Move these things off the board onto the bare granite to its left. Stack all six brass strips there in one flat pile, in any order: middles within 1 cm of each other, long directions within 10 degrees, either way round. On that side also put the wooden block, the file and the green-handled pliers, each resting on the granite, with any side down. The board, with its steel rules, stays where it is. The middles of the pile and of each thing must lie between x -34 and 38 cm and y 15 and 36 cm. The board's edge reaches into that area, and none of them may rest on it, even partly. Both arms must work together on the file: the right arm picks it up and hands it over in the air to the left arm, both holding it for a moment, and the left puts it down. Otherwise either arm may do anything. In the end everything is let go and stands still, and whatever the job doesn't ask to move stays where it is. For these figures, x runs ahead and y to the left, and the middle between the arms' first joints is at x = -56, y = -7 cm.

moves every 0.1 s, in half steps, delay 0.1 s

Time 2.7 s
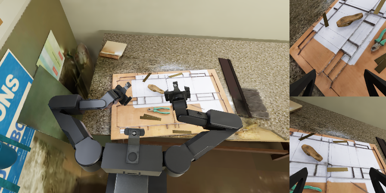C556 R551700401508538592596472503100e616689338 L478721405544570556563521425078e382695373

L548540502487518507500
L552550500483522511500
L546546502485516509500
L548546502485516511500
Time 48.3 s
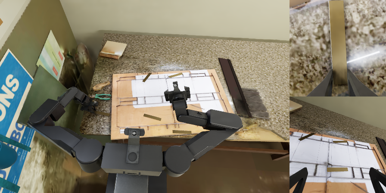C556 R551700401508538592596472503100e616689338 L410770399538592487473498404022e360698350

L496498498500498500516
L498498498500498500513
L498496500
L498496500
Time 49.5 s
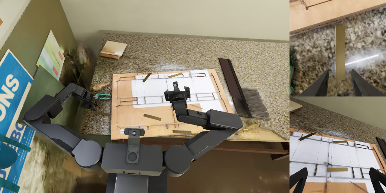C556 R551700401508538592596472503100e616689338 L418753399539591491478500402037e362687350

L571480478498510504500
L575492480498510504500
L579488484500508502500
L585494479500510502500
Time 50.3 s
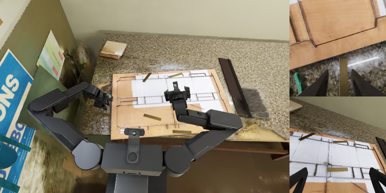C556 R551700401508538592596472503100e616689338 L442750397537592490477499403037e370679359

L563500479500510502500
L556500478500508502500
L565502483
L584500477500510502500
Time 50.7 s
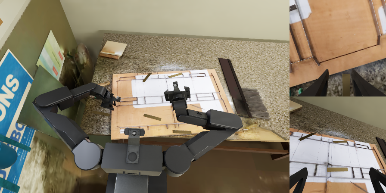C556 R551700401508538592596472503100e616689338 L453750396537593491477500403037e376677365

L560502477498510502500
L557502480498508500500
L565502483
L584504477500508502500
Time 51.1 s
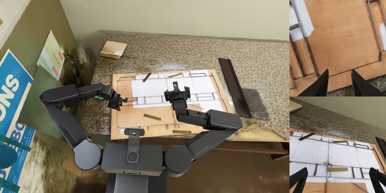C556 R551700401508538592596472503100e616689338 L464750395536593491477500403037e383676371

L562504473498512502500
L558502475498510500500
L565502483
L586502477500508502500
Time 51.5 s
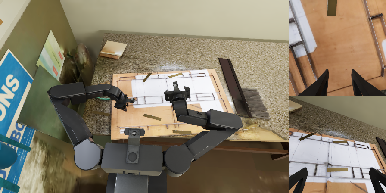C556 R551700401508538592596472503100e616689338 L476749394535593491475501403037e392674376

L562502477498508502500
L556506478498506500500e544514525
L563510485e548518526
L584514475496508500500
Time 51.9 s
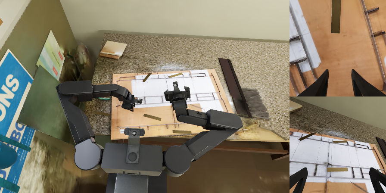C556 R551700401508538592596472503100e616689338 L487749392535594493475502403037e401674381

L560514475496508500500
L553520490
L552532496500500500500
L563536487
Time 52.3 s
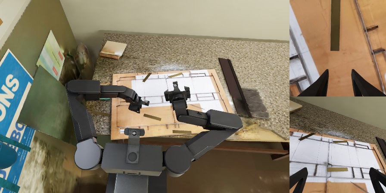C556 R551700401508538592596472503100e616689338 L498752390533594492473501404037e411676385

L557530484
L540526493
L532526498
L530526494
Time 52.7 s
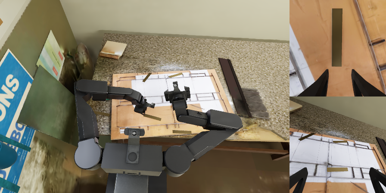C556 R551700401508538592596472503100e616689338 L506756389533594491471501404037e419679388

L525524490
L522520494
L520520494
L522520494
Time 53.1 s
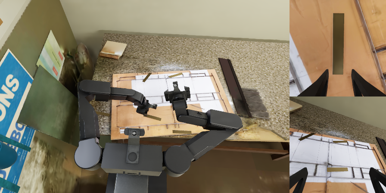C556 R551700401508538592596472503100e616689338 L509758388533594491471501404037e423681389

L519520492
L519518492
L513514493
L510512493
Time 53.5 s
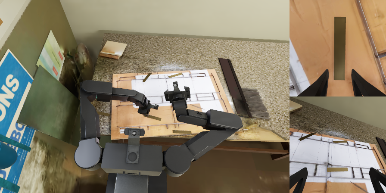C556 R551700401508538592596472503100e616689338 L511759388533594491471501404037e424682390

L508512493
L508510493
L508510493
L506508494
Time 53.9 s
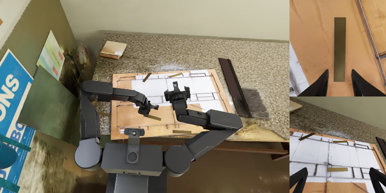C556 R551700401508538592596472503100e616689338 L511761388533594490471501404037e425683390

L504504498
hold
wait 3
L502512500500500502500
L502526502
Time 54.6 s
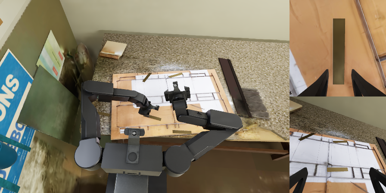C556 R551700401508538592596472503100e616689338 L512761388533594491470501404037e426684390

L502530500
L498530500
L498520502
L498516502
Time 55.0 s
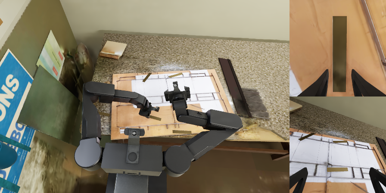C556 R551700401508538592596472503100e616689338 L512766388533594490470500404037e427687391

L498514500
L498514500
L498512500
L498512500
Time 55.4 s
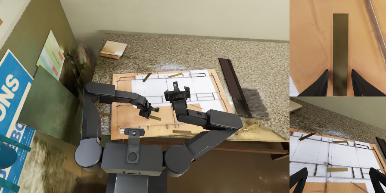C556 R551700401508538592596472503100e616689338 L512768388533594490470501404037e427688391

L498512500
L498512500
L498510500500500502474
L496512500500500502474
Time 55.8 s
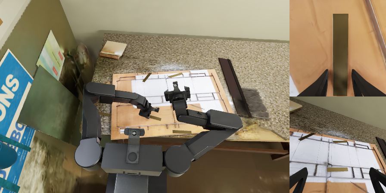C556 R551700401508538592596472503100e616689338 L513768388533594490470501405027e427688391

L494508498500498502485
L496508498498498502491
L496508496498500502491
L496506494498500502490
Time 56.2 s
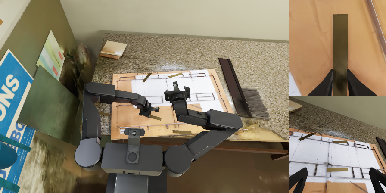C556 R551700401508538592596472503100e616689338 L513768388534594491471502404022e427688391

L496498496
L494488494
L496470496
L498452498
L496436500
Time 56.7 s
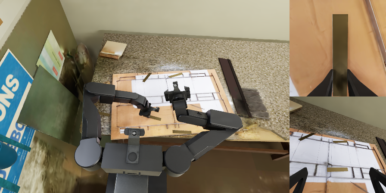C556 R551700401508538592596472503100e616689338 L512765388531594489472499404022e427685391

L500418500
L498444498
L494472500
L490490499
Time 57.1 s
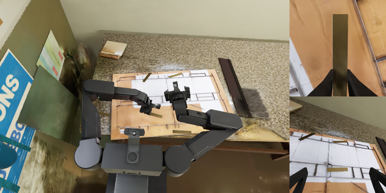C556 R551700401508538592596472503100e616689338 L513757388532594490471500404022e427681390

L490492497
L490492497
L494494498
L498494500
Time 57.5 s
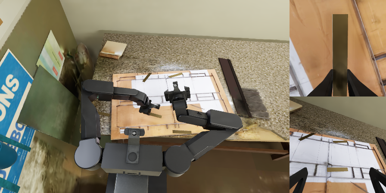C556 R551700401508538592596472503100e616689338 L512757387532594490471500404022e426681390

L500494500
L500496500
hold
hold
